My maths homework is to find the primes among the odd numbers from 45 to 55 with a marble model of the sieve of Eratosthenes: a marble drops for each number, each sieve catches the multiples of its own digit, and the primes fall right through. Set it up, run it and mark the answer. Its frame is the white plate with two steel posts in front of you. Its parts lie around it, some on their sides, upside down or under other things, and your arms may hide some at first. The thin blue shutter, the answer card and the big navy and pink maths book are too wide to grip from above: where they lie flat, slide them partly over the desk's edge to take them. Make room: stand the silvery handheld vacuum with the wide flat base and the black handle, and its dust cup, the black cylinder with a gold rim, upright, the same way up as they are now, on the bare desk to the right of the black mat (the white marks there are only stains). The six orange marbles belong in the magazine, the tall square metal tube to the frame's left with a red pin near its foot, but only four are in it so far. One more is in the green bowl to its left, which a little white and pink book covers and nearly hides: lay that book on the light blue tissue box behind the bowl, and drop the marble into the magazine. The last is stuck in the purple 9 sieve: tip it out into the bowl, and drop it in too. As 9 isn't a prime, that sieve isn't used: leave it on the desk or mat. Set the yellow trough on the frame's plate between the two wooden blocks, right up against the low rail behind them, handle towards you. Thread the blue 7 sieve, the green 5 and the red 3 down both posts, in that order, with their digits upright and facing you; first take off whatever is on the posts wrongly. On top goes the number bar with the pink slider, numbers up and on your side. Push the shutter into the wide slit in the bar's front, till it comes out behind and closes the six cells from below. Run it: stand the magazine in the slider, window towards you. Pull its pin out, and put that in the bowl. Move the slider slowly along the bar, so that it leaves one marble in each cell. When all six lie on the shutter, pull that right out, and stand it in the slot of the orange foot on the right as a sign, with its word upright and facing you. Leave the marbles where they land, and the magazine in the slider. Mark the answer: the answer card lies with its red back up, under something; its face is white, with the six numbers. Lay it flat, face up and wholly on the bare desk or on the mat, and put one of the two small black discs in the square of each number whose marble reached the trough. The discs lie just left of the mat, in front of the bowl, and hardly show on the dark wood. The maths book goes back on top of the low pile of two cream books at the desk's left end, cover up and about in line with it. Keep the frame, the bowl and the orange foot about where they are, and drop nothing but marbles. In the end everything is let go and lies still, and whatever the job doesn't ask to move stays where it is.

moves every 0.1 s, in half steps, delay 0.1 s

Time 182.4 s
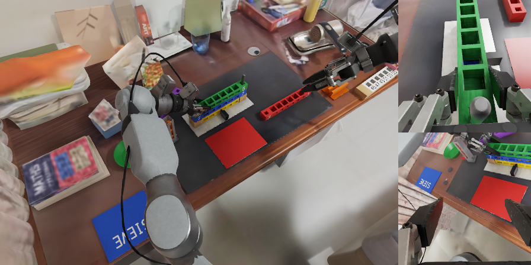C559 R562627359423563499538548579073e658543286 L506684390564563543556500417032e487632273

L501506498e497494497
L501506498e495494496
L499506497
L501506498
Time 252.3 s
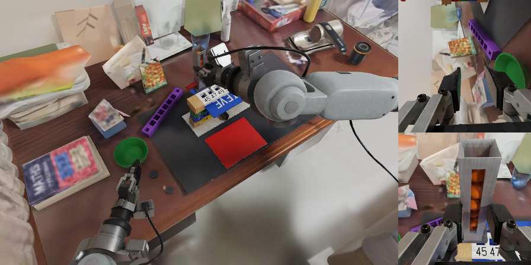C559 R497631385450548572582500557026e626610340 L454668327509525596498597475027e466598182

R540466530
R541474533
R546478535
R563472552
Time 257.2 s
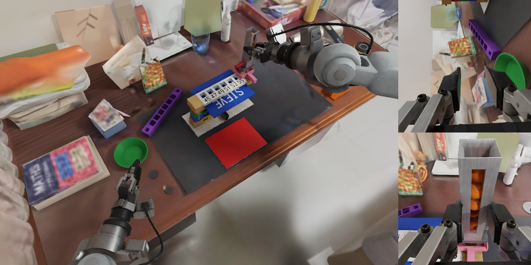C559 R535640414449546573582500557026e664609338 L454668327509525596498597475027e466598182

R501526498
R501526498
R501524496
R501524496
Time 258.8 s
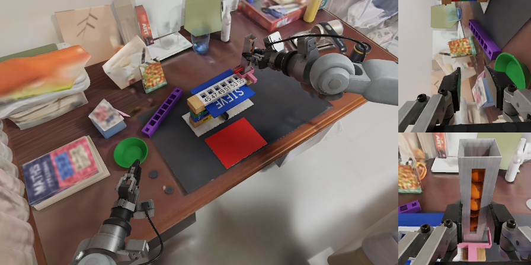C559 R535646414449545573582500557026e664612338 L454668327509525596498597475027e466598182

hold
hold
L526496516496502494500
L550490532494504489500
L569484544494506489500
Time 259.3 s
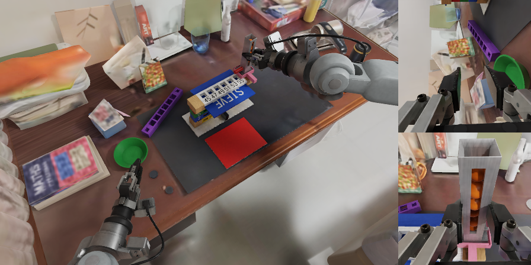C559 R535646414449545573582501557026e664612338 L456668329510527596501596473027e466597183

L569488544492506488500e494488532
L569490544492506486500e496484539
L565486547492506486500
L565492547492506488500
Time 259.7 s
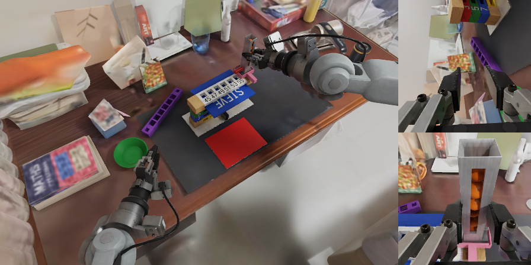C559 R535646414449545573582501557026e664612338 L468665337516530594509594468027e465593191

L565490549494504489500
L564494546492504488500
L563492548492506488500
L560490551492506488500
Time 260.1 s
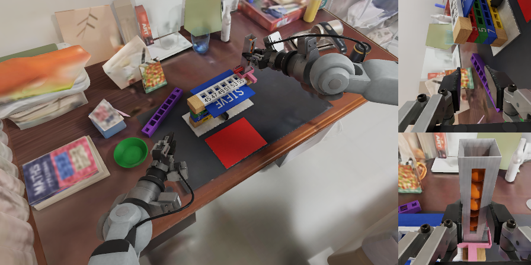C559 R535646414449545573582501557026e664612338 L480663347521534592517591463027e466587202

L555490551493504491500
L555490551493504491500
L554492553493504491500
L554492555493502491500
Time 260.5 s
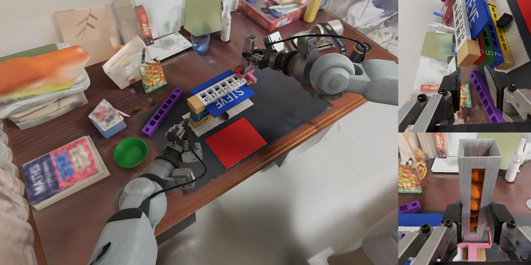C559 R535646414449545573582501557026e664612338 L491660357526537589523587457027e468583214

L552492554493502491500
L552492554493504491500
L549490556493504491500
L550490558493502491500
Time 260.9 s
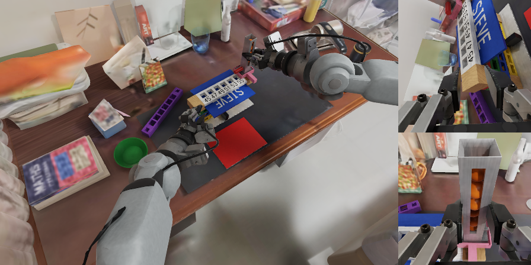C559 R535646414449545573582501557026e664612338 L501659368530540587529583452027e471580226

L550490558493502491500
L550490558493502491500
L546490559495502492500
L546490559494502493500
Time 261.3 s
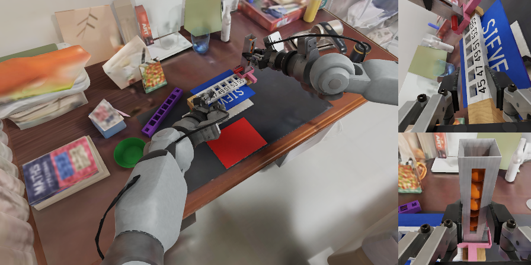C559 R535646414449545573582501557026e664612338 L511657379533542584534578448027e475579238

L541494555494502493500
L529494537496502494500
L521496530
L521496530497500497500
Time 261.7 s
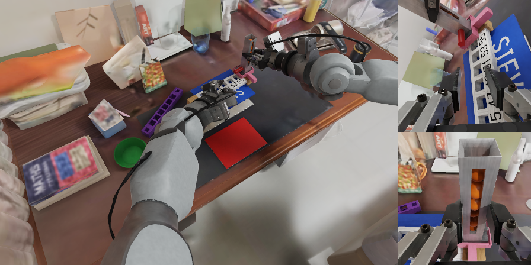C559 R535646414449545573582501557026e664612338 L518655388536543583537575445027e479580247

L525496529495502496500
L518498524
L514496520499500497500
L513500516
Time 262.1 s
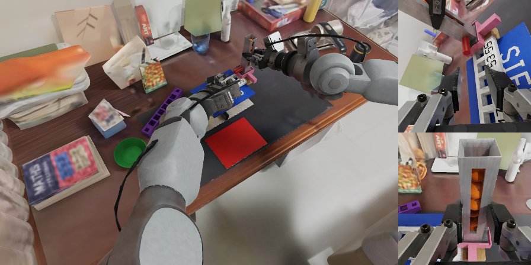C559 R535646414449545573582501557026e664612338 L522654393538544581538573443027e481581251

L512500513
L512500513499500497500
L512500513
L510500513496500499500
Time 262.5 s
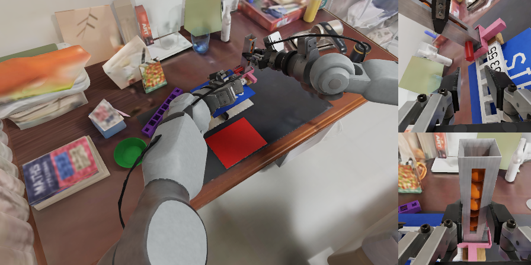C559 R535646414449545573582501557026e664612338 L523654396538544581539572443027e482582254

L509500505
L505498504
hold
hold
